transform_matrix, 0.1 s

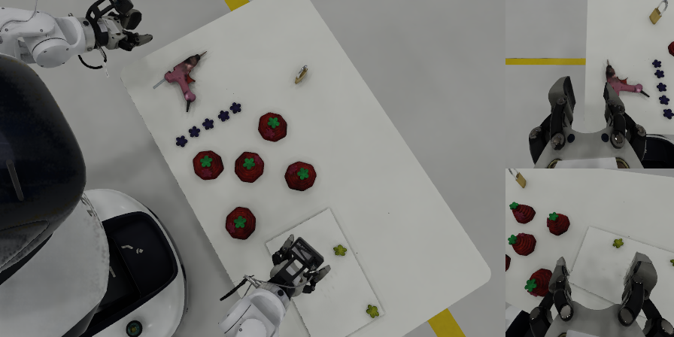R 416 -246 121, 79 22 -58, 27 -96 0, 99. L 356 434 152, 82 2 -58, 2 -100 0, 55. Camera 306 -177 1107, 10 17 -98, 86 -52 0
right matrix: 0.554 0.270 0.787 0.416 0.159 -0.963 0.218 -0.246 0.817 0.004 -0.577 0.121; gripper: 0.099
left matrix: 0.576 0.019 0.817 0.356 0.011 -1.000 0.016 0.434 0.817 0.000 -0.576 0.152; gripper: 0.055

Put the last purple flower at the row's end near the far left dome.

done
